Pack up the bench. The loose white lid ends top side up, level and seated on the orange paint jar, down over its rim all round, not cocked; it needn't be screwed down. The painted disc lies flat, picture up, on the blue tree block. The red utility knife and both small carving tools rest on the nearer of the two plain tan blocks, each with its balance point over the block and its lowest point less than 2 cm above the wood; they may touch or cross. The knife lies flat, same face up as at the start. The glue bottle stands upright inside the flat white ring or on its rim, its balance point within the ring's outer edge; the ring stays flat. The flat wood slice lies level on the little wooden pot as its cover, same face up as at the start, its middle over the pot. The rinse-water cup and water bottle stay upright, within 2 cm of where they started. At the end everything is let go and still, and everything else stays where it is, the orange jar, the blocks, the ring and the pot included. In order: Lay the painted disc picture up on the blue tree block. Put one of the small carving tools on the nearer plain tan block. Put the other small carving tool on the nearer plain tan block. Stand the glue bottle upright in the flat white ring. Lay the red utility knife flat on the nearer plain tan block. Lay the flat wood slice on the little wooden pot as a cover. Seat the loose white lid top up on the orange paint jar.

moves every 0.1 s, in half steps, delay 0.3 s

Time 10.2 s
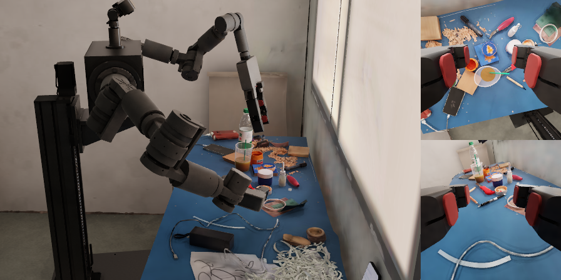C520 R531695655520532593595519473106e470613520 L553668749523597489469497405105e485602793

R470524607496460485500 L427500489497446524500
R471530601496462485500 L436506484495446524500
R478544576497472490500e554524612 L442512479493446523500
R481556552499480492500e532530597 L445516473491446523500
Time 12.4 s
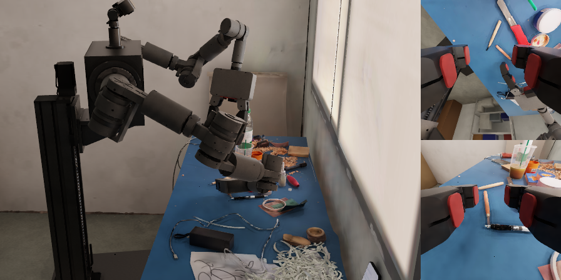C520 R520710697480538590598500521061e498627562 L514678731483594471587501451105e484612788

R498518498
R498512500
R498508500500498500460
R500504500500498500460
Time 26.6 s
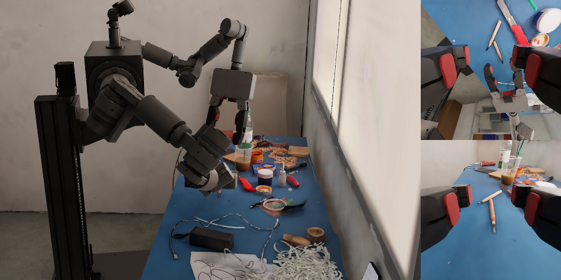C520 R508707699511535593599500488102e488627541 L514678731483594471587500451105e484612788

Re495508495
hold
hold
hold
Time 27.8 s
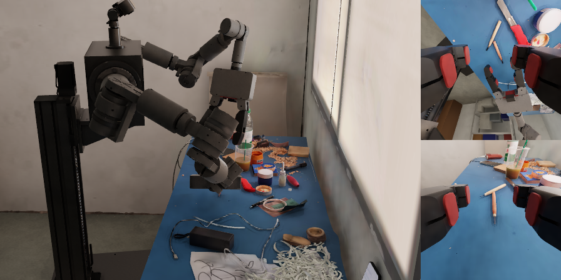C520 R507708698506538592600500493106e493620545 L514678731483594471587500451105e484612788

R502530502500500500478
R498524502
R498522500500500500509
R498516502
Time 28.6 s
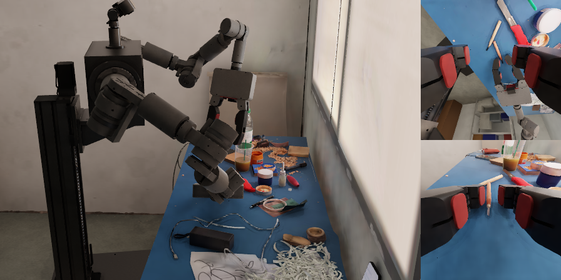C520 R511718699508538592600500491043e492627548 L514678731483594471587500451105e484612788

hold
R500500500500500500506
hold
hold
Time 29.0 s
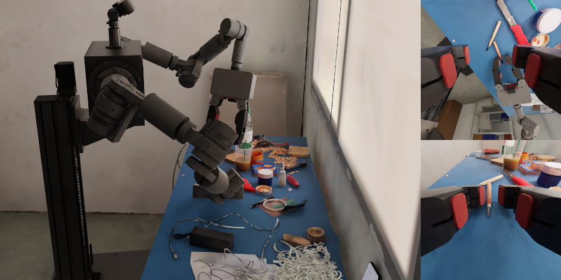C520 R511718699508538592600500492044e492627548 L514678731483594471587500451105e484612788

hold
hold
hold
hold
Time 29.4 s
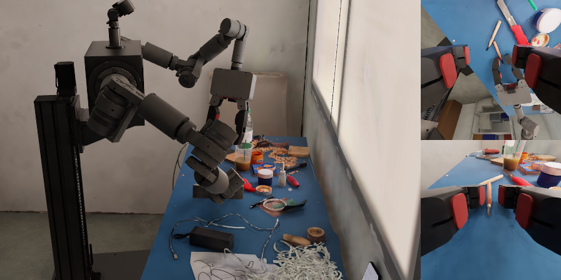C520 R511718699508538592600500492045e492627548 L514678731483594471587500451105e484612788

hold
hold
hold
hold
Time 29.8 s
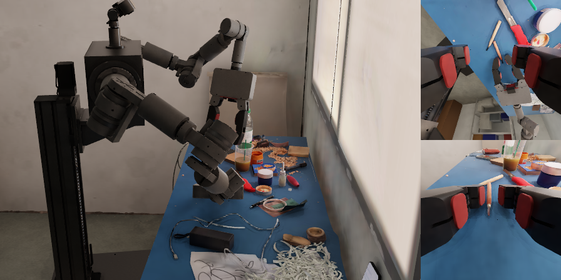C520 R511718699508538592600500492044e492627548 L514678731483594471587500451105e484612788

hold
hold
hold
hold
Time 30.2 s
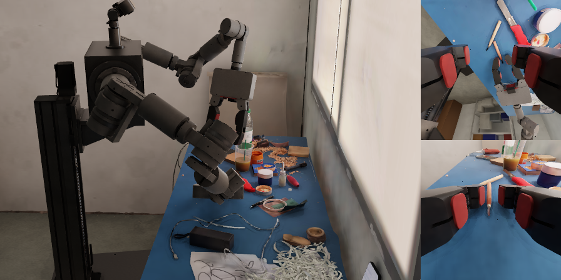C520 R511718699508538592600500492045e492627548 L514678731483594471587500451105e484612788

hold
hold
hold
hold
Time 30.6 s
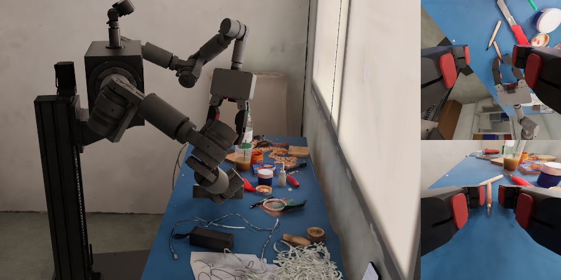C520 R511718699508538592600500492045e492627548 L514678731483594471587500451105e484612788

hold
hold
hold
hold
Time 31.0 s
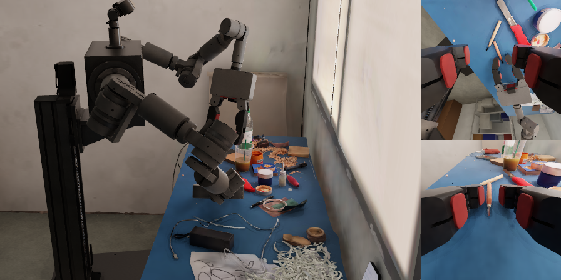C520 R511718699508538592600500492046e492627548 L514678731483594471587500451105e484612788

R500502500
R498504500
R498506500
hold
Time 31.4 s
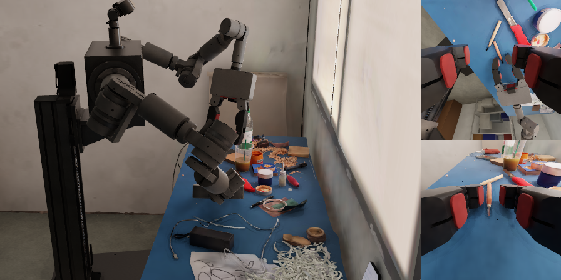C520 R511718699508538592600500492047e492627548 L514678731483594471587500451105e484612788

R500504500
R500504500
R500504500
R500504500
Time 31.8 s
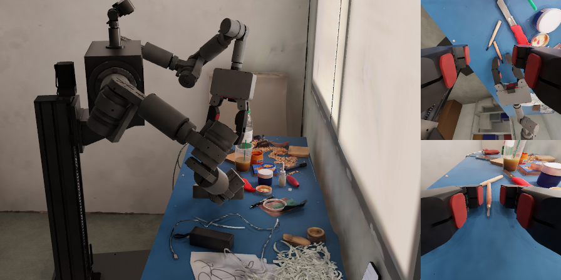C520 R511718699508537592600500491046e492628548 L514678731483594471587500451105e484612788

R500506500
R498506500
R500500500
hold
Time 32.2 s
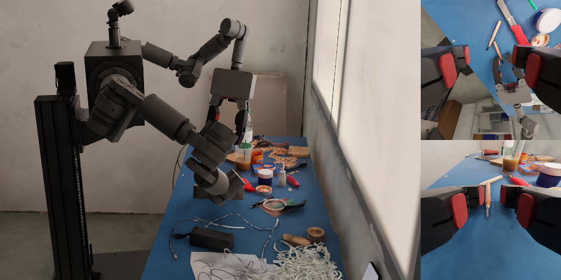C520 R511718699508537593600500491047e492628548 L514678731483594471587500451105e484612788

hold
hold
hold
R496502499500500500460
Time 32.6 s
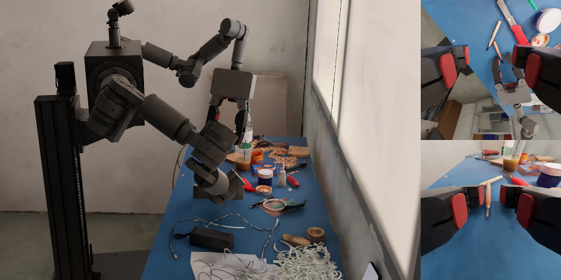C520 R511718700508537593600500491047e492629548 L514678731483594471587500451105e484612788

R494502499500500500460
R496500499500500500495
hold
hold
hold
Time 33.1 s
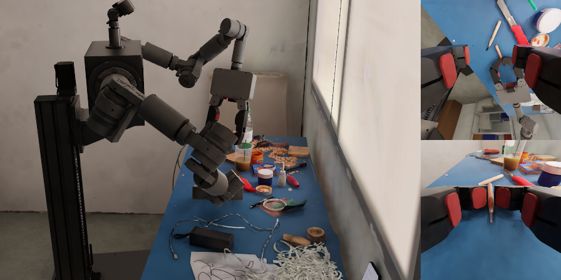C520 R511719700508537592600500491002e492629548 L514678731483594471587500451105e484612788

R500494502
R500490502
R500482500
R502478500
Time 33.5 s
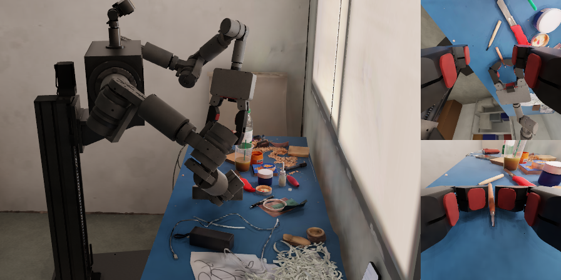C520 R510719700508537592600500491001e492629548 L514678731483594471587500451105e484612788

R502486500
R502496500
hold
hold
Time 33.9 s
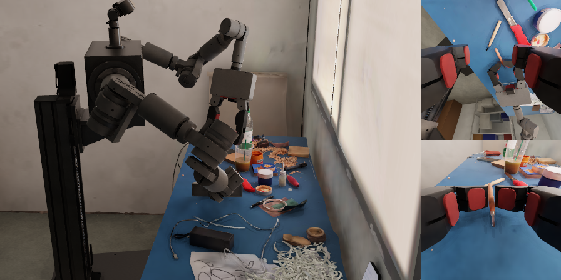C520 R510715700508537593600499492001e492627548 L514678731483594471587500451105e484612788

R499472496
R499446494502504500499
R501434520515518496499
R500430546525530493499
R499448556529538494499
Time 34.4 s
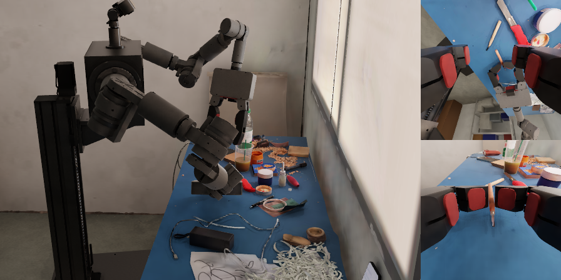C520 R509713699508538592600499491001e490628546 L514678731483594471587500451105e484612788

R489462567533540494499
R493474558529538496499
R490478549525530495499
R490488529514514498499
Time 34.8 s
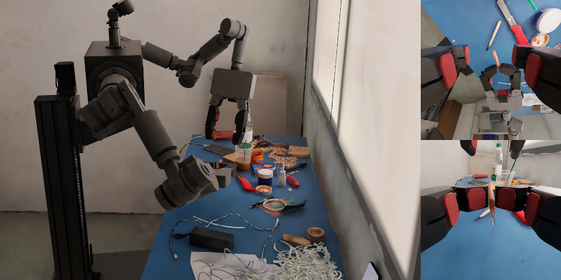C520 R509698710530519594595497470001e468650542 L514678731483594471587500451105e484612788

R499496508
hold
hold
hold
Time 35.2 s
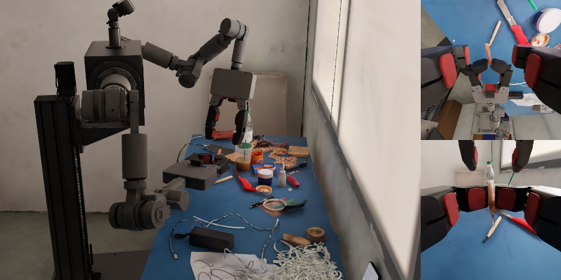C520 R506693719545504589589500455001e438670556 L514678731483594471587500451105e484612788

L486524496498490500460
L474546495498480500460
L477554489500488502480
L486552486500498502484e490532519
L494540487500500500512e493518521
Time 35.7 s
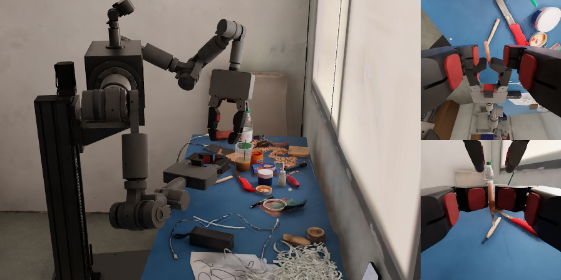C520 R507693719545504589589500455001e438670556 L513680730485594469589499454063e483616789

L495532489
L495524493
L497518496
L498508498500500500460
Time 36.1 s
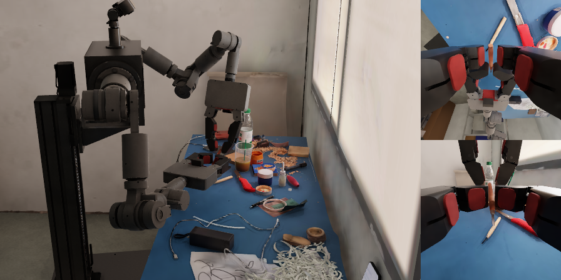C520 R507693719545504589589500455001e438670556 L510690728485594469590500457042e480625792

L500502500500500500460
L500500500500500500491
hold
R500506498
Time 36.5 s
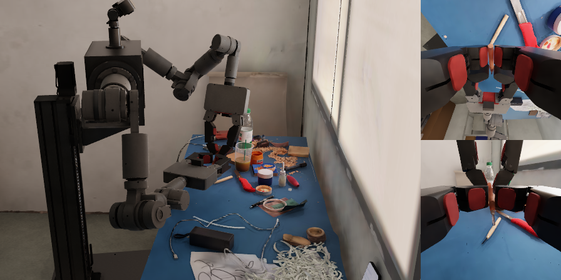C520 R507692720545503589589500455002e439670556 L509693726485594468590500457010e480627792

R500506498
R500504500 L500508498
R500504500 L499514496
R498504500 L499518494e497506512
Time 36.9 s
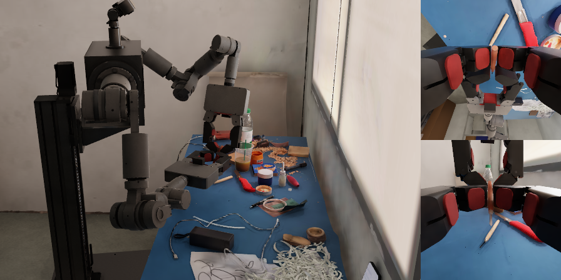C520 R508691719545502589589500455002e439670556 L509693726485594469590500457002e479628792

L497518494e496504514
L499512496
L498506498
hold
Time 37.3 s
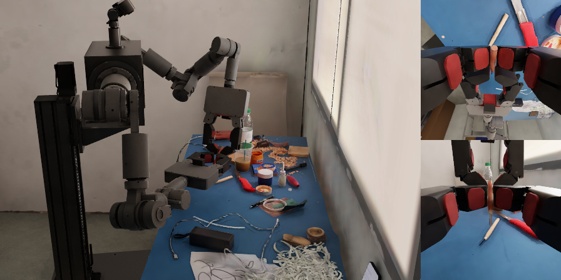C520 R508693719546503589589500454002e439670556 L509695726485594469590500457002e479628793

hold
hold
hold
R499500494500500500540
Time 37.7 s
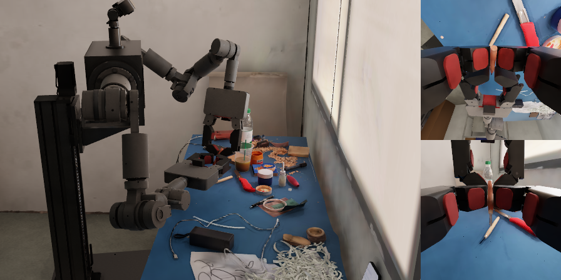C520 R508694719546504589589500454002e439670556 L509697725485594469590500457002e479629793

R495500489500500500540
R492500483500500500540
R489498476500500500535
R482498465500500500540 L503496508
R477500457500500500534 L504492517
R476500455500500500519 L500492528500516498498
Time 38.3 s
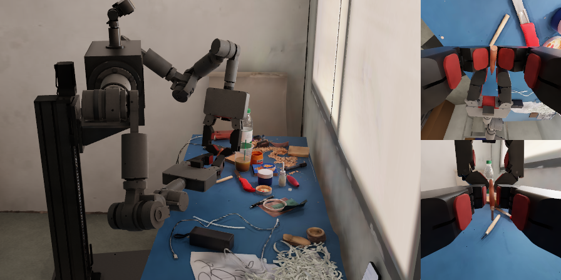C520 R506694716545505589589500455059e437669553 L509697726485594469591500457002e479629794

R476500455500500500505 L499492540501534494498
R493514491489516509500 L497490552503548492498
R509528527480530516500 L499488558505554493498
R517546544473540523500 L498488562503558492498
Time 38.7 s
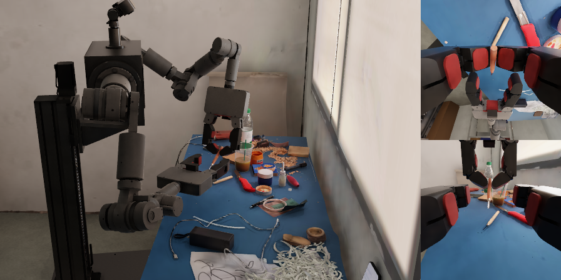C520 R501694708545504589589500455106e430667549 L509696729484594470586499450002e479627795

R517552557470546526500 L498486564503558490498
R518556547475542525500 L498486564505558491498
R514562536479534520500e388386718 L498488562505558493499
R510536519489518509500 L498488562503558492499
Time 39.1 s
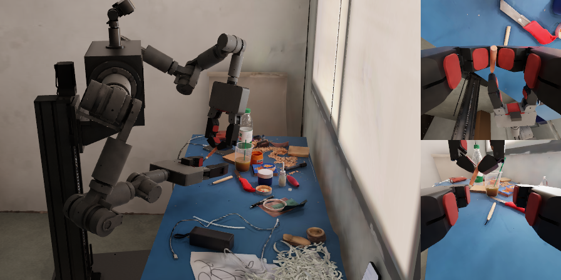C520 R502700714562523575577501436106e402667569 L509694742479596480559496420002e482619797

R506504503499506504500 L498488562503558490499
R504498499 L502490561503558490499
L505492559503558492499
L512496552503558492499
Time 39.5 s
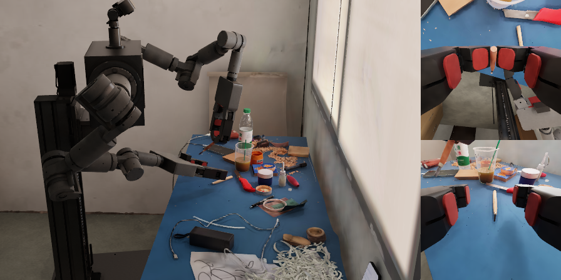C520 R504708721571538559563500423106e379652606 L508691755480598491519495402002e482614800

L518500549503558492499
L531506544501560494499
L537510539499560496499
L550514533499558496499
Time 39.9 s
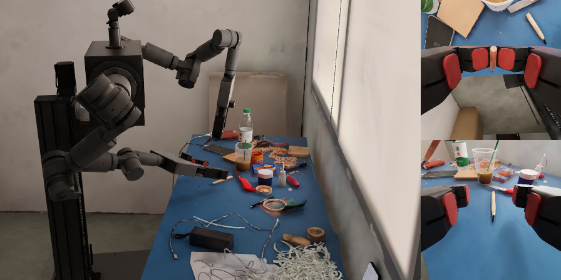C520 R505708721572538558563500422106e379652606 L510690767484599501475497403002e482612804

L559520526499558496499e503504488
L569528529500556498499e505506474
L578536534502556498499
L578546534504544501499
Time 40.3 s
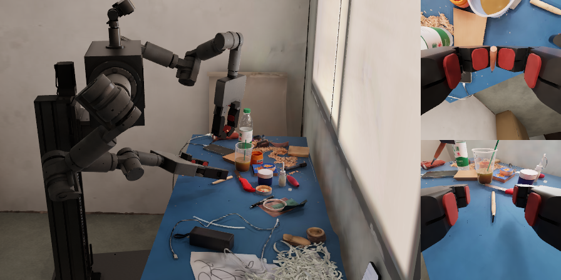C520 R505708721572538558563500422106e379652606 L519692775490599507435498424002e482610806

L574550536506530503499
L549554524506516503499e509502449
L527556509502508500499e503526464
L510554503
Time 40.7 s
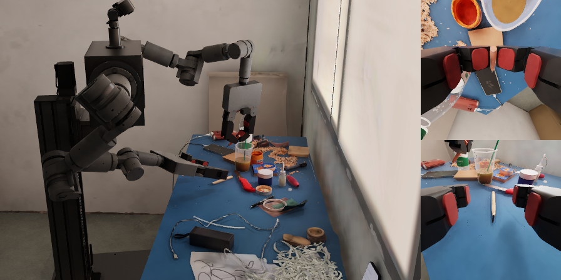C520 R505708721572538558563500422106e379652606 L534702782492599511412498452002e483609800

L502550502
L500528500
L498508500
hold
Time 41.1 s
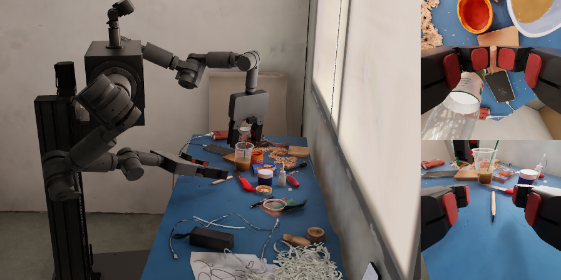C520 R505708721572538558563500422106e379652606 L540712784493599513410500457002e484611793

hold
hold
R512514502500502500460 L502498502502502500539
R528528504500502498460 L504494502502502500539
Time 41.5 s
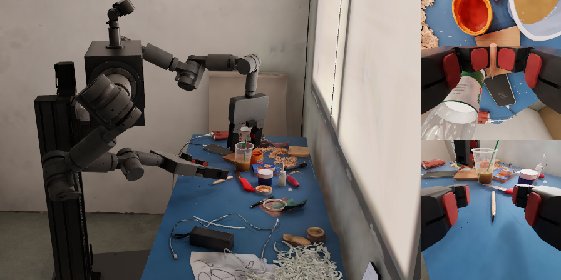C520 R505708721572538558563500422106e379652606 L540715784493599513410499457002e484613793

R520530501500502498477 L502494502500500500529
R504530499500502500486 L500494498
R500526500500500500517 L500486500500500500510
R502524500 L500476500
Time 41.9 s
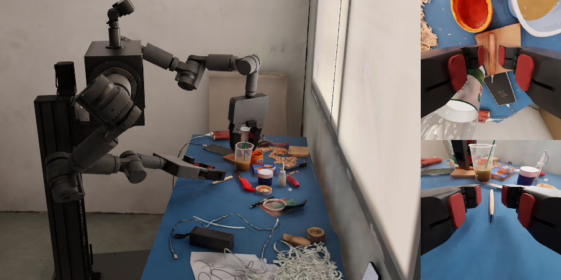C520 R508712721573538557562499422041e381654607 L540715785493599514410499457037e484612793

R502518500 L500456500e502488496
R500514500 L500440500e503478492
R500506500 L500462500
L502490500
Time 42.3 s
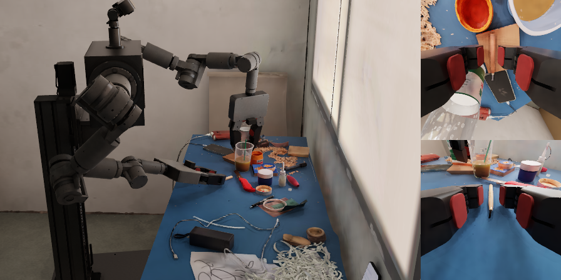C520 R509717721573538557562499422048e383656607 L540711785493599514410499457041e484610793

R500500500500500500505
L500500500500500500505
hold
hold
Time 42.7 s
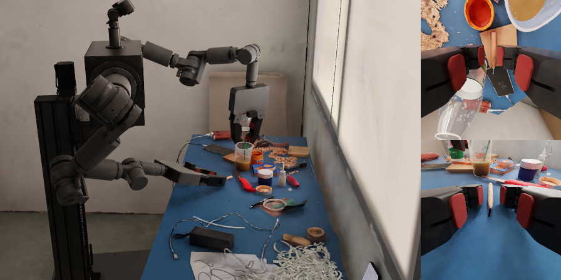C520 R509718721573537557562499422049e384657607 L541704785493599514410500457042e485607792

R500500500500500500505
hold
hold
hold
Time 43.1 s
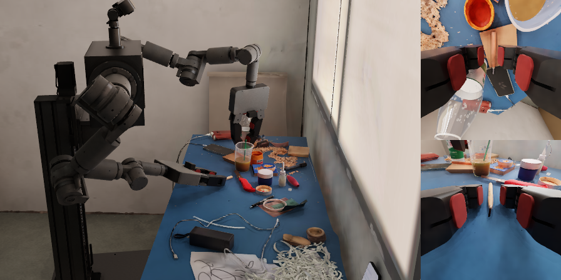C520 R509718721573537557562499422049e384657607 L541704785493599514410500457043e485607792

hold
hold
hold
hold
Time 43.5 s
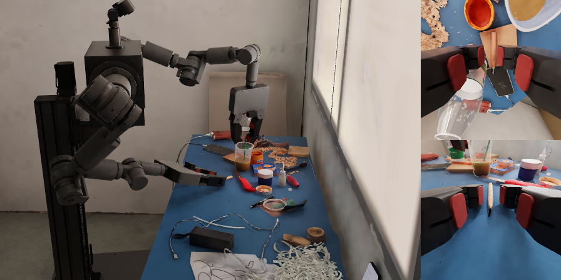C520 R509718721573537557562499422048e384657607 L541704785493599514410500457042e485607792

hold
hold
hold
hold
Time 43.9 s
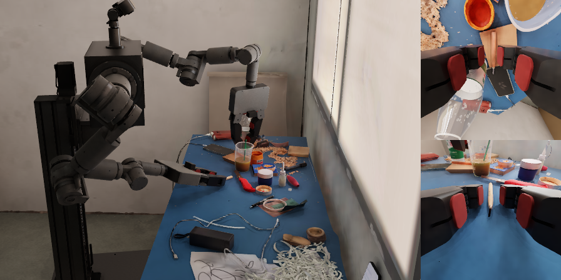C520 R509718721573537557562499422048e384657607 L541704785493599514410500457042e485607792

hold
hold
hold
hold
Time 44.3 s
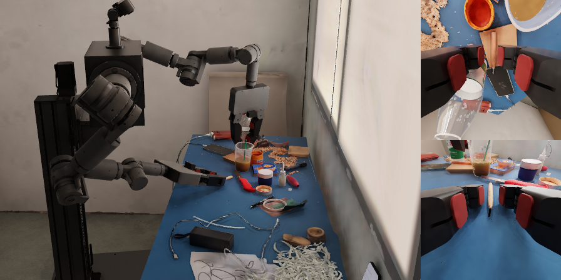C520 R509718721573537557562499422046e384657607 L541704785493599514410500457043e485607792

hold
hold
hold
hold
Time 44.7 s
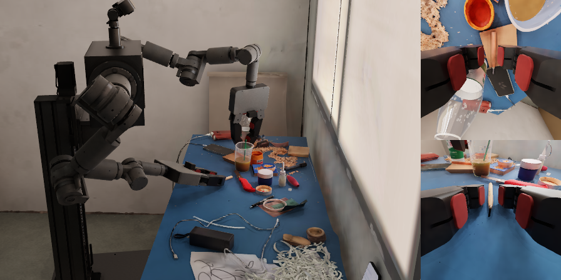C520 R509718721573537557562499422043e384657607 L541704785493599514410500457043e485607792

R500502500
R500504500502502502500
R500506500
R500506500
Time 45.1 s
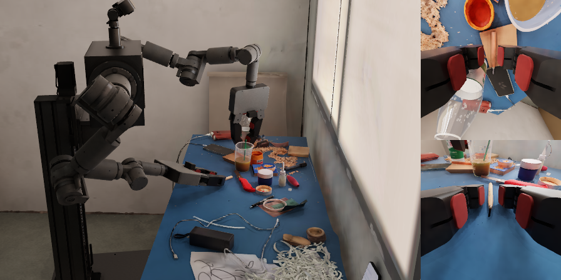C520 R509718721573537557562499422043e384657607 L541704785493599514410500457041e485607792

R500504500
R500504500
R500506500
R498508500
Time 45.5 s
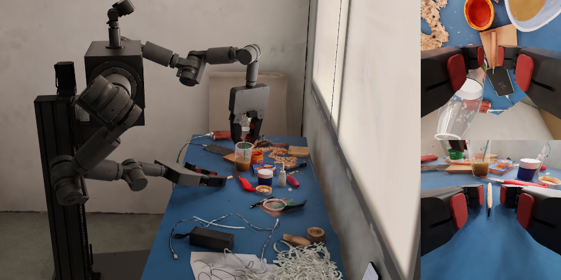C520 R509718721574537557561500421046e384657607 L541704785493599514410500457041e485607792

R498508500
R500500500
hold
R498502500
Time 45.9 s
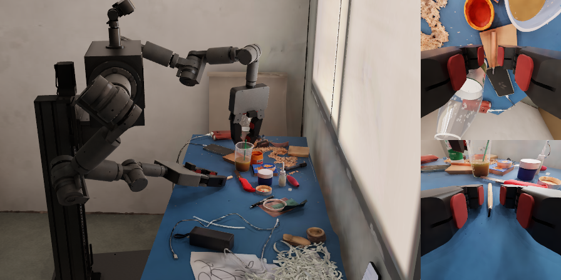C520 R509718721574536557561500421047e384657607 L541704785493599514410500457041e485607792

R498500500
hold
hold
hold
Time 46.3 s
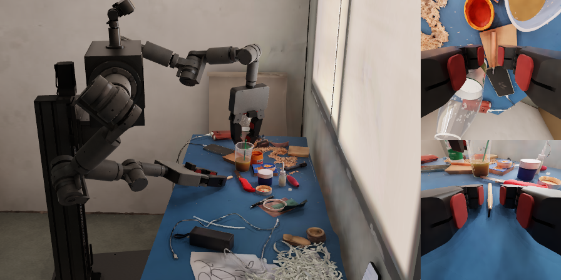C520 R509718721574537557561500421046e384657607 L541704785493599514410500457042e485607792

hold
R498500502500500498460 L475484487498492498500
R498500504498498498460 L453468474497484496500
R500498502500500500495 L429460469496470498506
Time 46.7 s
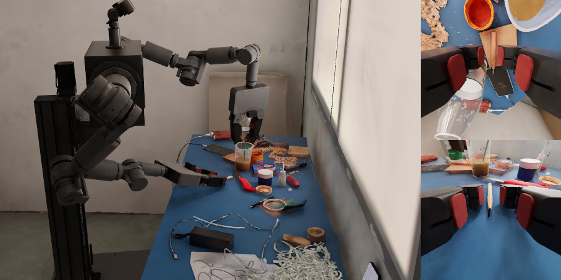C520 R509718721574537557561500421047e384657607 L541704785493599514410500457042e484608792

R500500500 L417456467496458499509
L419460470498450500520
L427470473500444500521
R500482500 L437476472500440502522
